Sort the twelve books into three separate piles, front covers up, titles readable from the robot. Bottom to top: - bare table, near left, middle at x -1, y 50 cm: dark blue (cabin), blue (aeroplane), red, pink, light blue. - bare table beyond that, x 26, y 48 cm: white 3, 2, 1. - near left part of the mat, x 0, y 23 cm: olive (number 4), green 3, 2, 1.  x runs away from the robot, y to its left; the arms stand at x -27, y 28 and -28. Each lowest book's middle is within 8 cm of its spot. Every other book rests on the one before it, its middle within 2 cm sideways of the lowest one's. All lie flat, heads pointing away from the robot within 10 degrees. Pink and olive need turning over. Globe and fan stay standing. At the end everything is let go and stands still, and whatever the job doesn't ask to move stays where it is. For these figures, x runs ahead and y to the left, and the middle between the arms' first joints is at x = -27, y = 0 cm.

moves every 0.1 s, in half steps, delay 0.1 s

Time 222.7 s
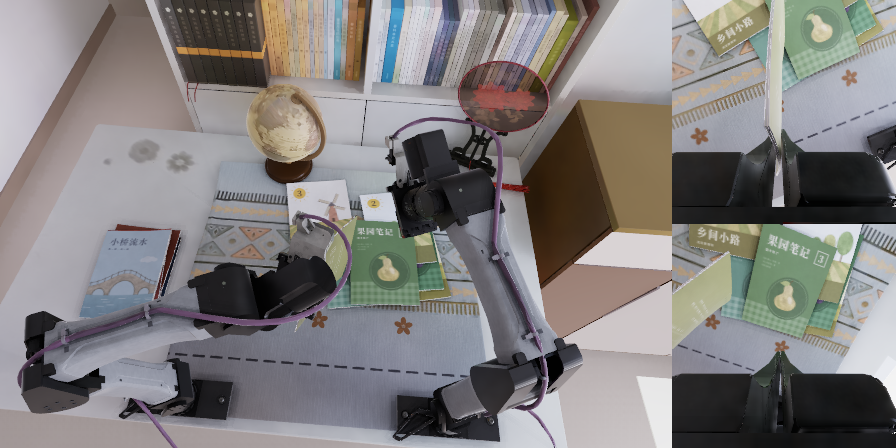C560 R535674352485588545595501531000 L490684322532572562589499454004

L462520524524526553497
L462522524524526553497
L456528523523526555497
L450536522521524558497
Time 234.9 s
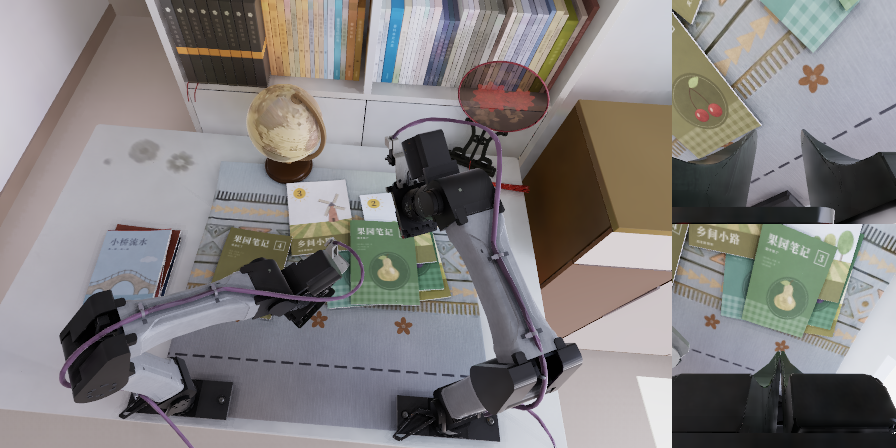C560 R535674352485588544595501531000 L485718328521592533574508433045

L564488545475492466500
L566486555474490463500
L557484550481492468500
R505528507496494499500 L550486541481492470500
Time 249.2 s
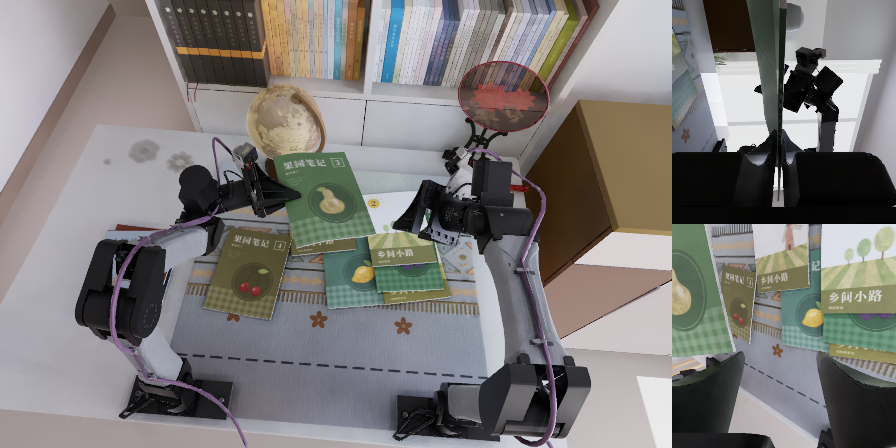C560 R538682357446565553577564501070 L485677370596494528493400501004

R471470465482526550496 L502504498
R471468465482524550500
R473470465481522552500
R474470463479522551500
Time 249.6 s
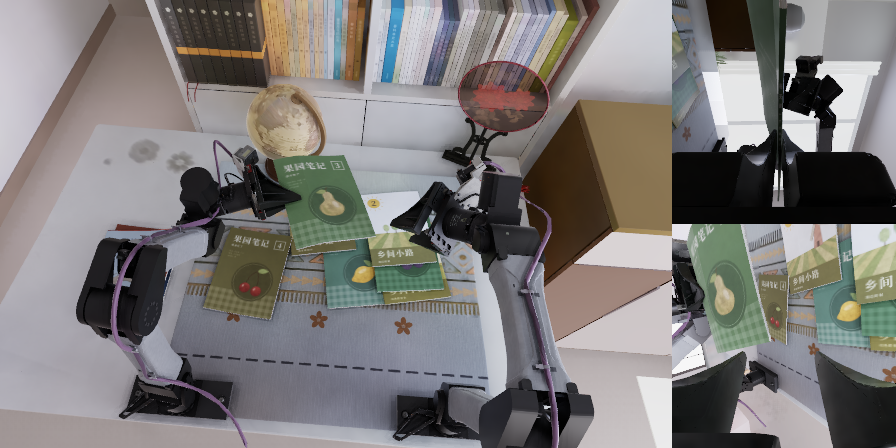C560 R535677353438554557560579490067 L484678370596494528493400501004

R476472462477520553500
R476470462475518553500
R480474462475516551500
R483480467476514545500
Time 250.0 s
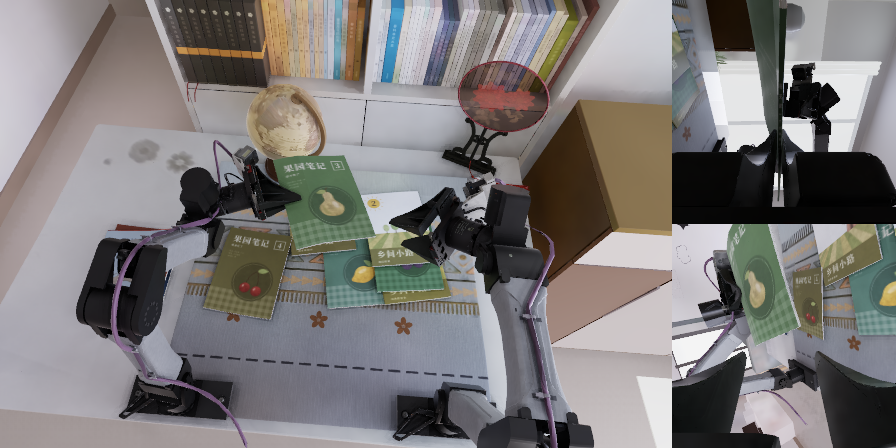C560 R532671349432543560538590479067 L484678370596494528493400501004

R486484471479510539500
R489494480483508528500
R491498480484506524500
R493498481486506522500
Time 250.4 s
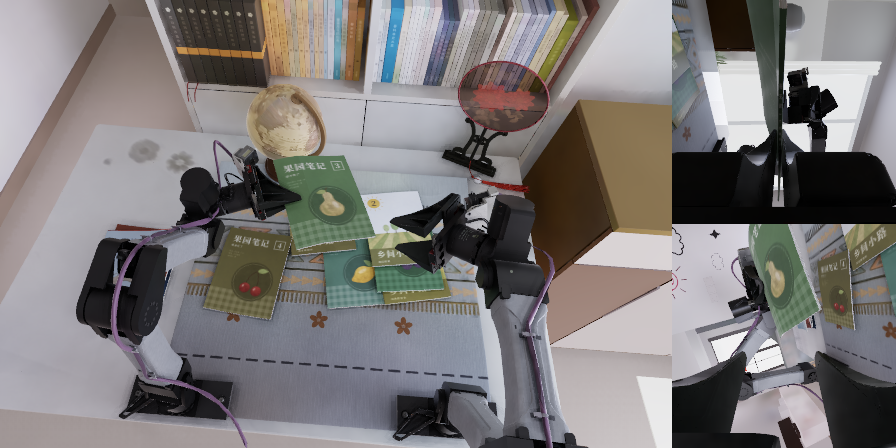C560 R530668346428535560522593471067 L484678370596494528493400501004

R493496481486506522500
R495494481486506522500
R495496481486504522500
R496502485489504516500
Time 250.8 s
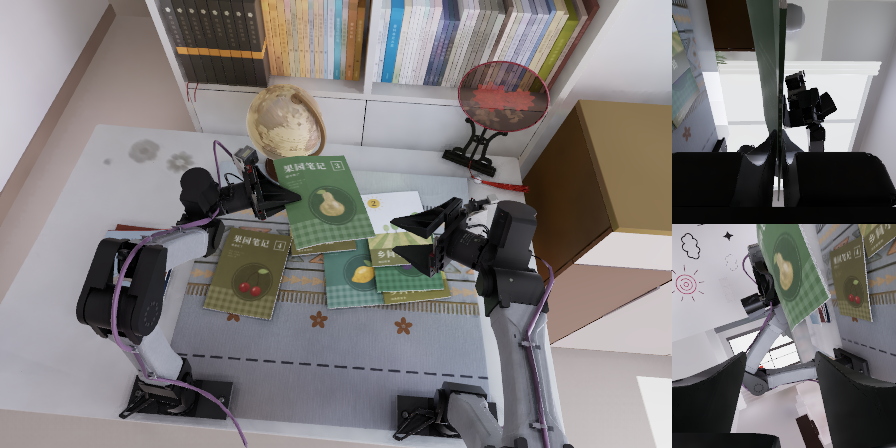C560 R529666344427531561514594468067 L484678370596494528493400501004

R498508489492502511500
R497510493493502507500
R499510494495502503500
R499512494
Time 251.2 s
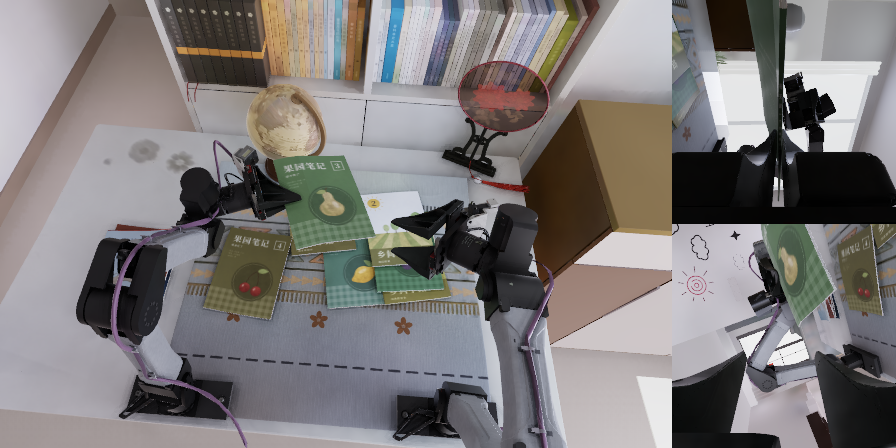C560 R529665343426530560510593466067 L484678370596494528493400501004

R499512494
R501510496
R500504498
hold
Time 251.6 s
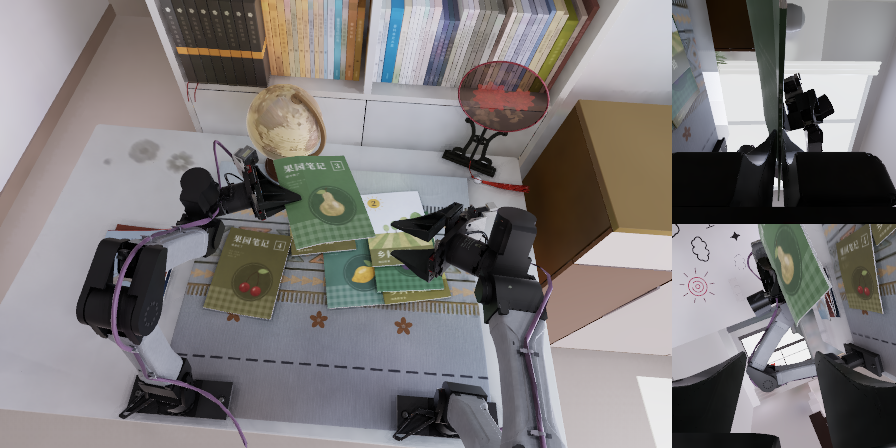C560 R529666342426530560509593464067 L484678370596494528493400501004

hold
hold
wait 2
R493518507505502507500
R486534512512504514500
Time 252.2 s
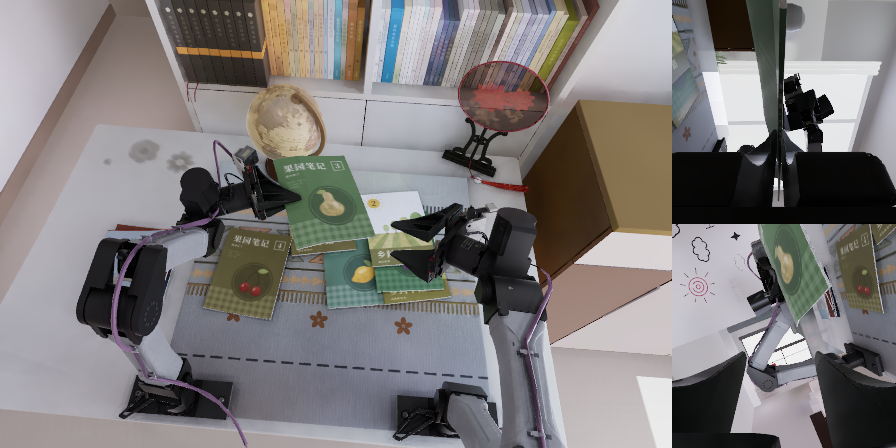C560 R529666343426527562509595468067 L484678370596494528493400501004

R478550511509506520500
R474556510502506523500
R465560517503508529500
R458566523505508533500
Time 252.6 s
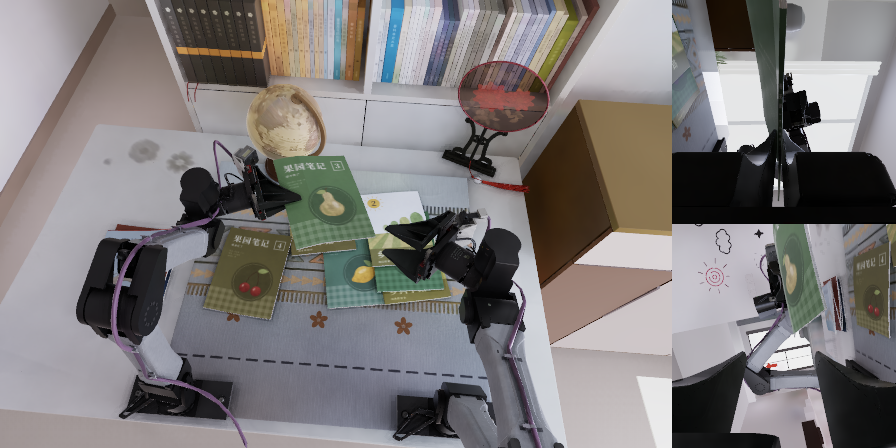C560 R525673345425508566499599487067 L484678370596494528493400501004

R466564525491508529500
R465562539485512528494
R459540552497512528494
R456530558498512524486
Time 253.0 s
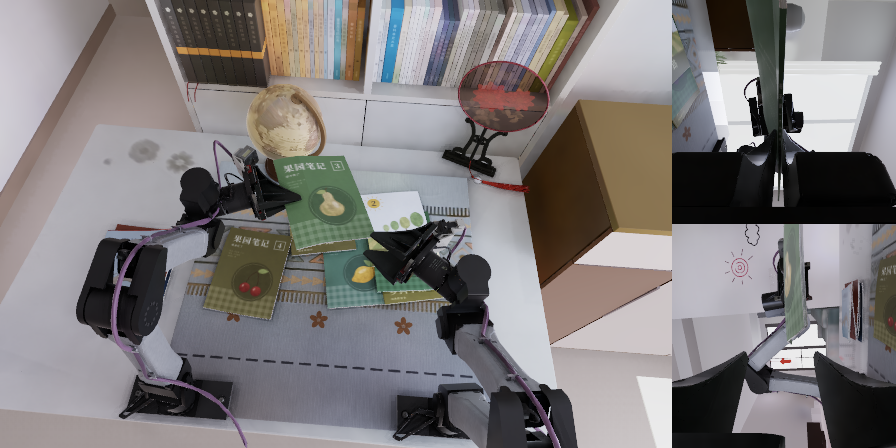C560 R517678348425489565484599498061 L484678370596494528493400501004

R462532561487512518489
R472514550490512511474
R479498543495510505480
R488482537501508504468
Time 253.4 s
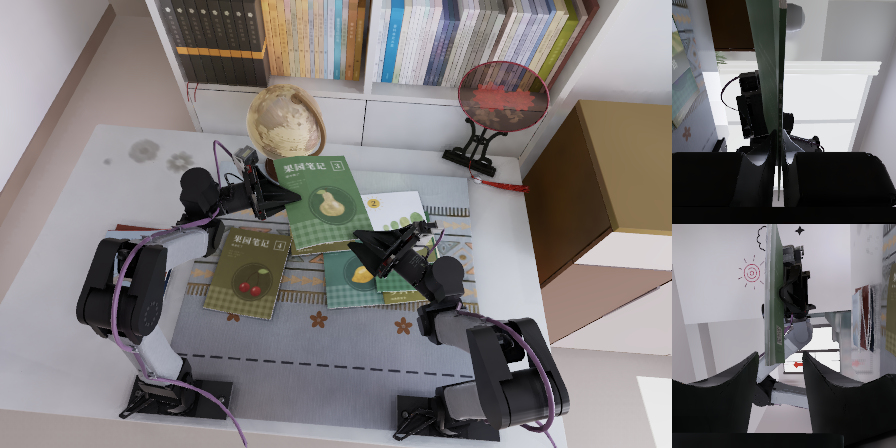C560 R511685353427490568478597491031 L484678370596494528493400501004

R493482529504506503479
R494488521502504502488
R493490519
R493488517
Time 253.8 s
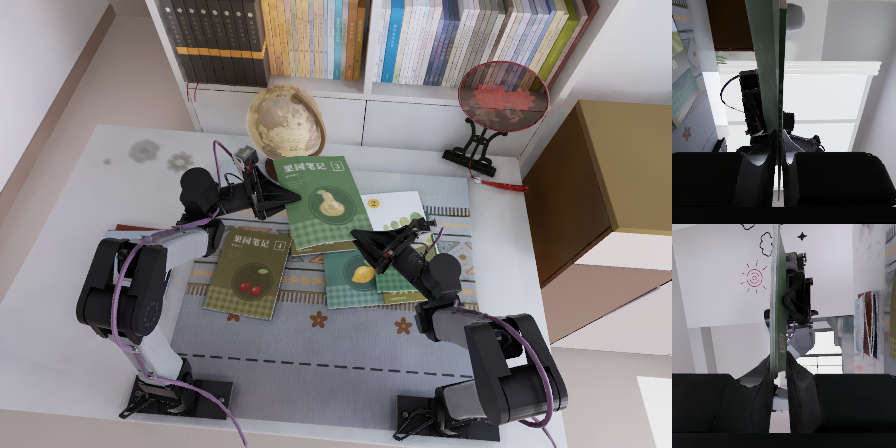C560 R511684355429489569477597492010 L484678370596494528493400501004

R493490517
R496490513502502500490
R497494508502502500490
R497496504
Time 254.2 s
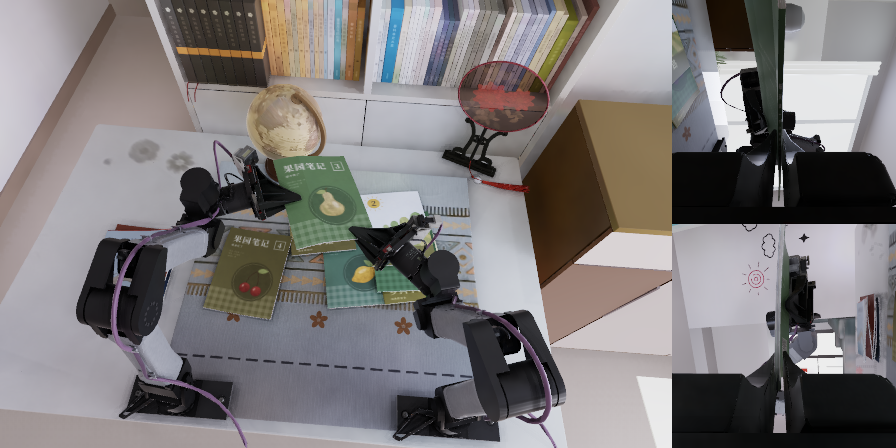C560 R511683356429488569477597493004 L484678370596494528493400501004

R497498504
R499498504
hold
hold
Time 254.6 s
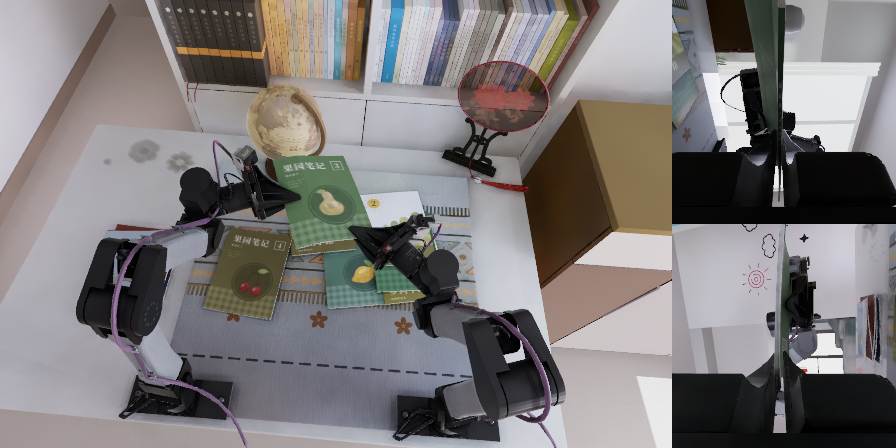C560 R510683357429488570477597493004 L484678371596494529493400501004

L500500500500500500517
L500500500500500500517
L500500500500500500513
R500494498
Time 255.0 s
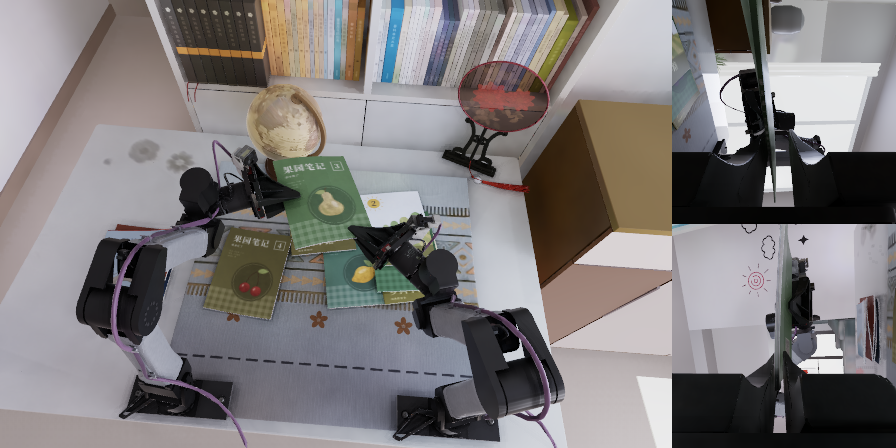C560 R510683357430488570477597493004 L484677371595494529493400500019

R500494498
R500494498
R500496498 L494500497498500500522
R500496498 L488502496498500500522
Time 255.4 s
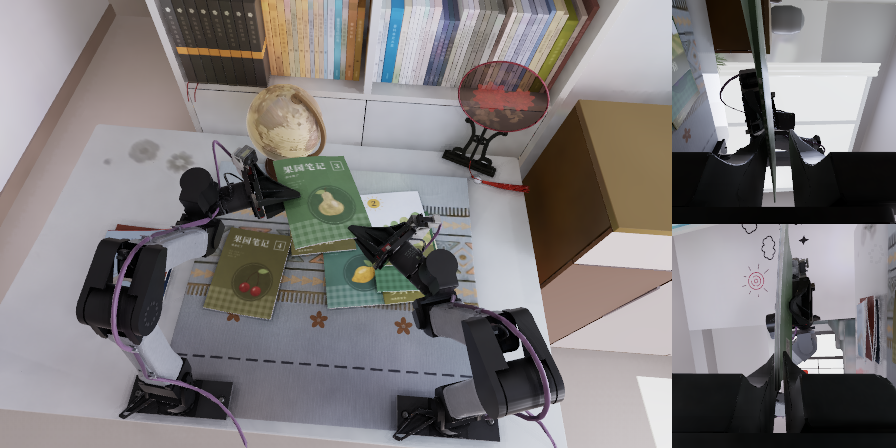C560 R510683357430488570477597493004 L484677371595494529493400500029

R500496498 L464502486500502500528
R500496498 L439502478500502500517
R500496498 L421482475498500502511
R500496498 L423458473
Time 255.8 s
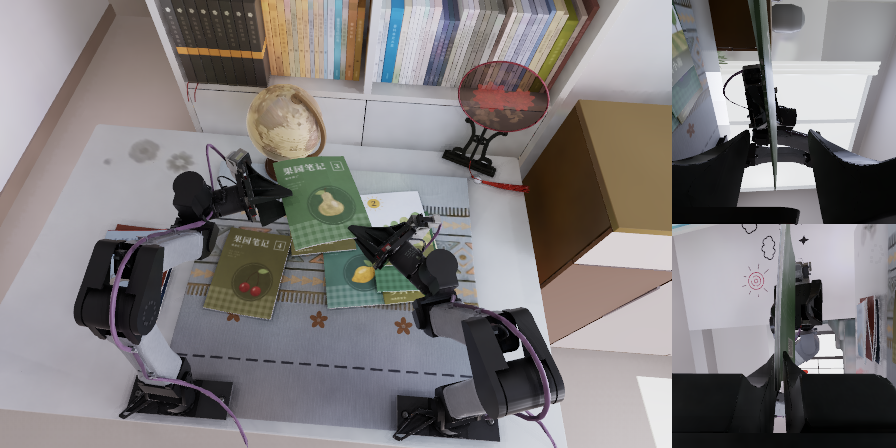C560 R510683357430488570477597493004 L477679369595494530493400502058

R500496498 L444450473
R499496496 L459450477
R499496496 L472456483
R500496498 L475452490
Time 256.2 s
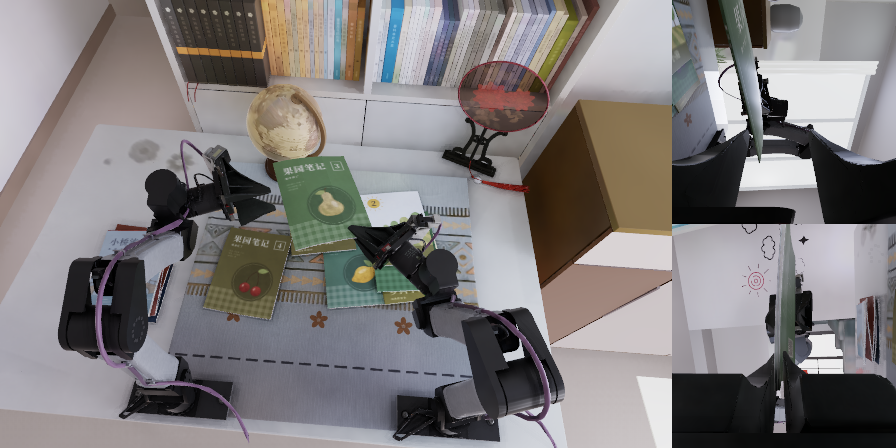C560 R510683357430488570477597493004 L470672366596495529494400503059

R500496498 L483456495
R500496498 L482454499506500499500
L484456501
L482454501
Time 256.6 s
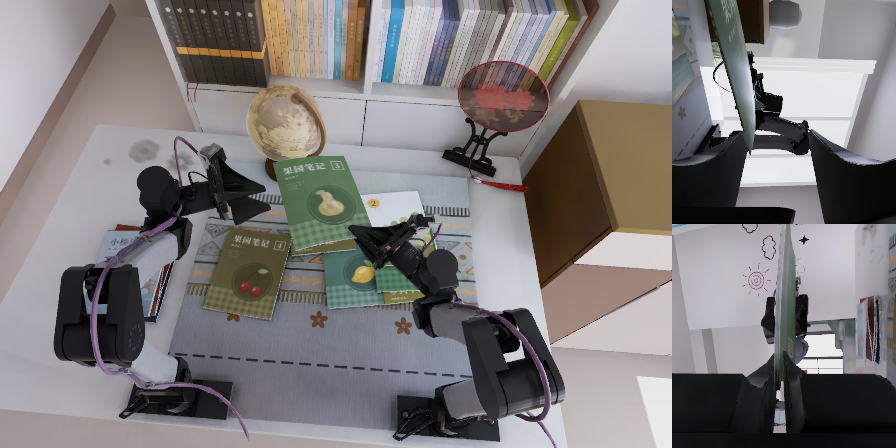C560 R510683357430488570477597493004 L469669365596495528493400503059

L484454499
L484456499506498499500
L484458501506498499500
L484460501
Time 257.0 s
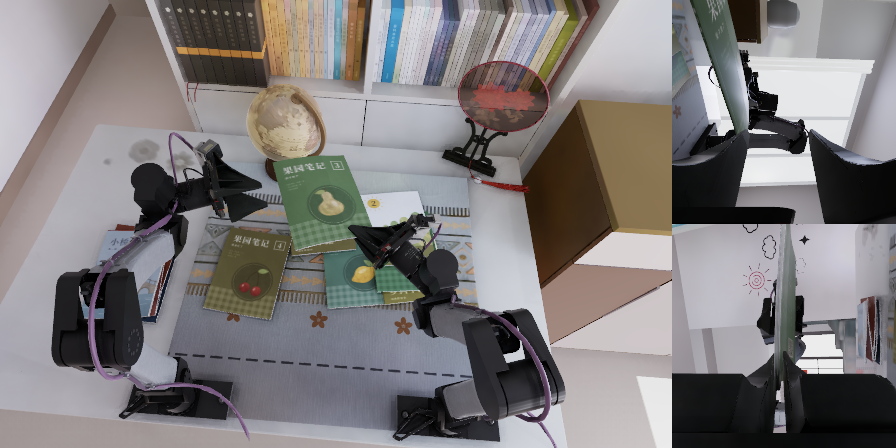C560 R510683357430488570477597494004 L468666364596494528493400503059

L486462502
L488466502
L489472502
L489474502
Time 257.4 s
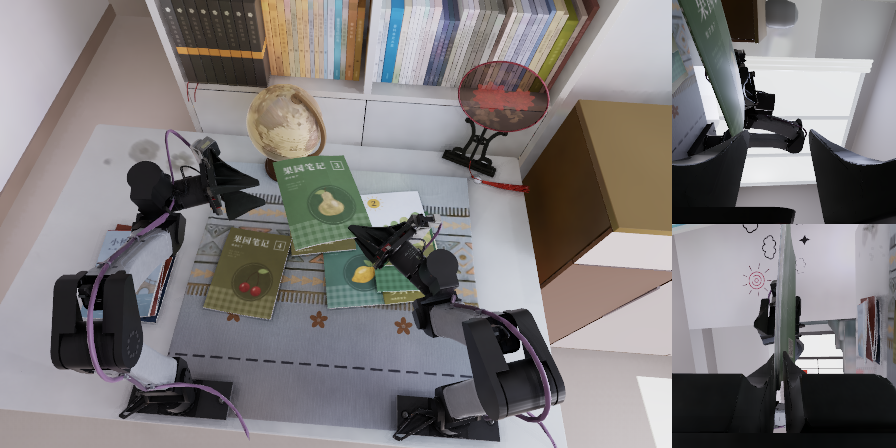C560 R510683357430488570477597494004 L467664364596494528493400503059

L489476502
L489476502
L491478503
L496488501
